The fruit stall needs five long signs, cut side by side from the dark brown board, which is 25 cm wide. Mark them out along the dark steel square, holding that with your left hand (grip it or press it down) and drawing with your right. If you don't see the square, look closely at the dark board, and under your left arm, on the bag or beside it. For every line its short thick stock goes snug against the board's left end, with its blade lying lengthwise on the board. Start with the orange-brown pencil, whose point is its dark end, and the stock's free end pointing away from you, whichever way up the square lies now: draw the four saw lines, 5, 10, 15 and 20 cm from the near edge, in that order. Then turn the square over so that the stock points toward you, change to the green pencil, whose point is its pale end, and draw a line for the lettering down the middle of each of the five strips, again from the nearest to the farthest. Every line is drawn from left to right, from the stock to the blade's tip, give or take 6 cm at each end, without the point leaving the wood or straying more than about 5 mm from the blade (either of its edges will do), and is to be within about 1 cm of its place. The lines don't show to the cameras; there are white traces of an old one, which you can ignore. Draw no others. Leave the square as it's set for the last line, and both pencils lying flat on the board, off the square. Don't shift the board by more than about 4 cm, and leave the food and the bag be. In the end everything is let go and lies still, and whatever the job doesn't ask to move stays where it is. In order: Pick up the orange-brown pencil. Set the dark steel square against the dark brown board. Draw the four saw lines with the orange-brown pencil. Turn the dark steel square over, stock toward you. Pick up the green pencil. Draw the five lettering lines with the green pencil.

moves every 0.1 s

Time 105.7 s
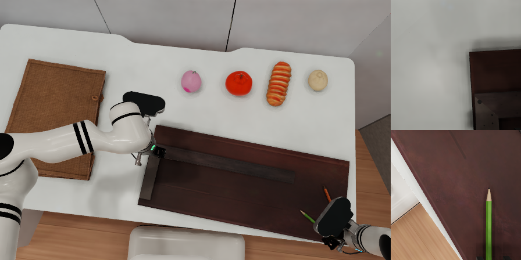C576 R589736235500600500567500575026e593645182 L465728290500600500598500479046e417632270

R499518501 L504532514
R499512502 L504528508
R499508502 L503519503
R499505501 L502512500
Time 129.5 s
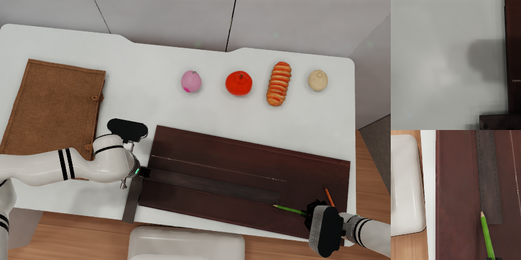C576 R568724248476596517522489597007e609606201 L454741277499600500598501481032e407639262

L504501501
L502501501
hold
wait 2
R491499502
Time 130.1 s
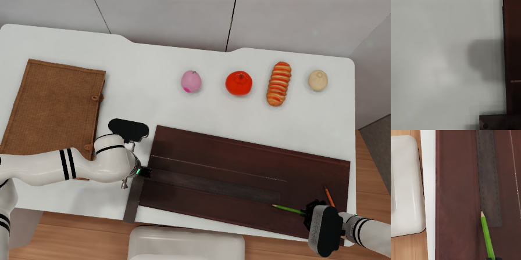C576 R568724248476596517522489597007e609606201 L455741277499600500598501481032e407639262

R482499503500500499494
R460500506
R444500508501498498494
R429499511501497499494
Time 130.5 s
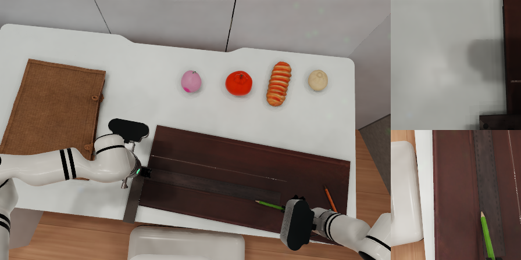C576 R552724251480596517524488596006e607618209 L455741277499600500598501481032e407639262

R424499512501497500494
R419499514501497502494
R418499512501497502494
R418499511500497501494e437551549
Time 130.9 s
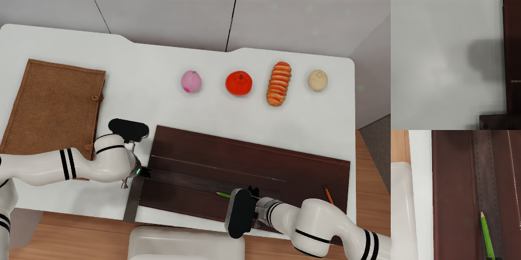C576 R524724258480596517524488596006e592639227 L455741277499600500598501481032e407639262

R419499511500497501494e429542544
R418499509
R420499509
R431500508
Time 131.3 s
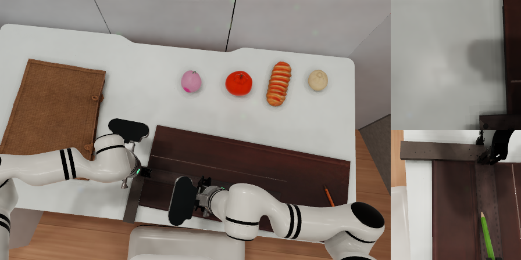C576 R494724264479596517523488597006e566650243 L455741277499600500598501481032e407639262

R443502505
R467504501
R483504499
R496503500
